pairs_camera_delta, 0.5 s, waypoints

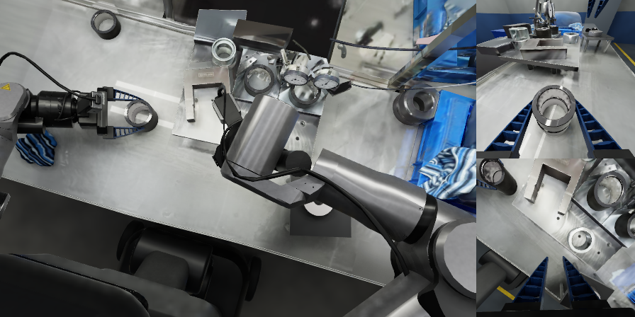R 9 -17 705, -8 -1 100, 88 -47 7, 29. L -265 -118 847, 94 -1 34, 6 99 -14, 74. Camera 881, 0 -14 -99

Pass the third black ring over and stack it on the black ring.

R: position x=+0 y=+0 z=+0 rotation rx=+0.0 ry=+0.1 rz=-0.1 grip=+1 | L: position x=-1 y=+0 z=+0 rotation rx=+0.1 ry=-0.1 rz=+0.0 grip=+22
